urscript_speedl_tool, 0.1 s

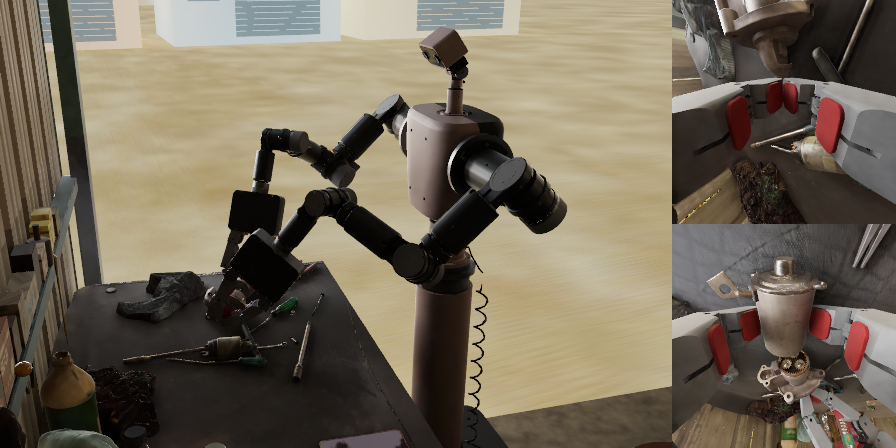R -251 831 1772, -15 92 -36, 93 1 -36, 44. L -273 811 1538, -56 80 23, 74 61 -29, 11. Base. Camera 856, 0 34 94, 100 0 0

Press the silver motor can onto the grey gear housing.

speedl(in_tool([0.003, 0.005, -0.005, 0.00, 0.00, 0.00]), a=5) # right
rq_move(151) # right
speedl(in_tool([0.021, 0.022, -0.004, -0.03, -0.05, -0.01]), a=5) # left
rq_move(229) # left
set_base([0.000, 0.000, 0.00])
